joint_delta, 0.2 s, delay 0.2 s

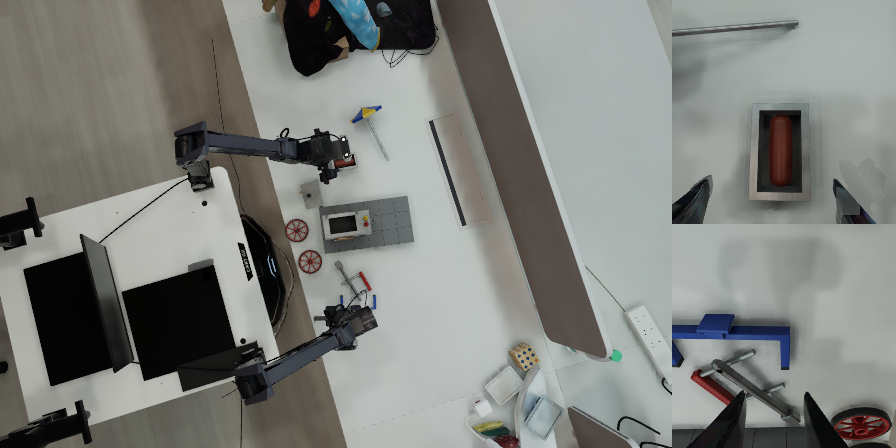R joints 8 95 68 -56 -11 114, 314 -227 73, 6 20 -98, -96 29 0, 34. L joints -12 97 64 -19 -5 -3, 431 222 83, 56 -4 -82, -10 -99 -2, 78. Camera 334 -94 1469, 3 9 -100, 95 -30 0

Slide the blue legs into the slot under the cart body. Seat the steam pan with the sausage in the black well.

R502499501489498502499 L500500501498499501499
